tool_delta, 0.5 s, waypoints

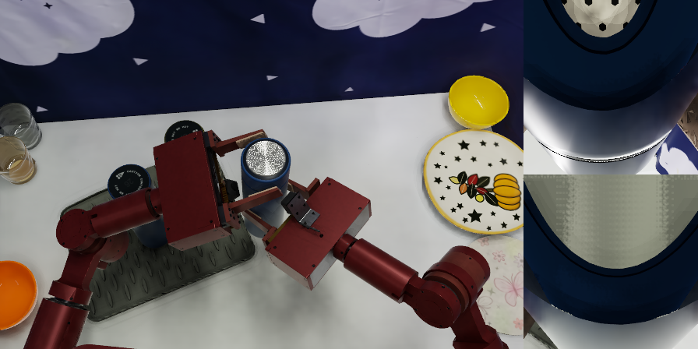R 3 739 310, -74 27 62, 64 0 77, 64. L 2 632 310, 93 -31 21, -22 0 98, 74. Camera 962, 0 91 42, 100 0 0

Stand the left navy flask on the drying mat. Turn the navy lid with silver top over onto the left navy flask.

R500500500500500500459 L500500500500513500500
